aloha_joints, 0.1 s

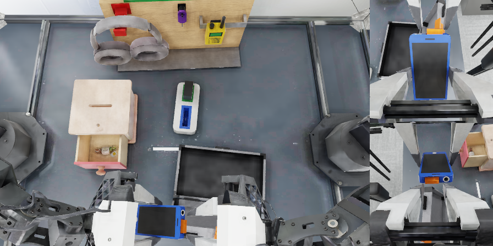R joints 34 -3 6 -39 50 54, -186 -26 309, 4 77 -64, 100 -5 0, 27. L joints -32 -6 13 35 45 -48, -179 42 275, -3 -74 -68, -100 4 0, 52. Camera -163 -9 792, 30 -1 -96, 0 -100 1
[-0.567, -0.104, 0.228, 0.618, 0.784, -0.839, 0.83, 0.594, -0.059, 0.111, -0.679, 0.871, 0.947, 0.44]

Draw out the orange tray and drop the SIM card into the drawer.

[-0.567, -0.104, 0.228, 0.618, 0.784, -0.839, 0.58, 0.600, -0.079, 0.106, -0.679, 0.870, 0.932, 0.42]
